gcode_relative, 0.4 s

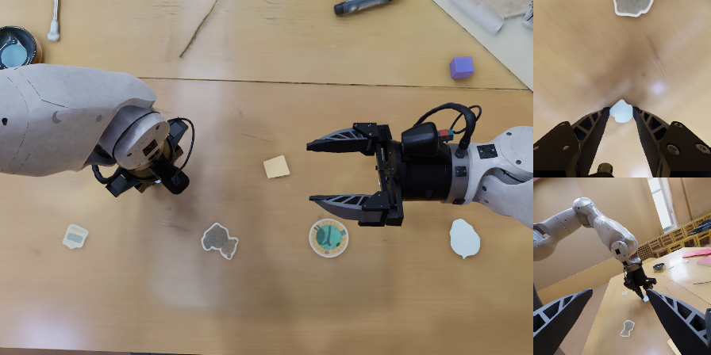R 302 -63 207, 0 100 -1, 91 0 -42, 82. L 357 178 13, -3 2 -100, -73 68 3, 34. Camera 149 0 858, 23 0 -97, 0 -100 0

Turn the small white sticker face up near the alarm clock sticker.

T1 G91 G1 X-0.3 Y-0.8 Z-0.3 A0.4 B0.0 C-0.1 S59.7
T2 G91 G1 X-1.6 Y-10.3 Z24.8 A-0.3 B0.0 C0.0 S25.3
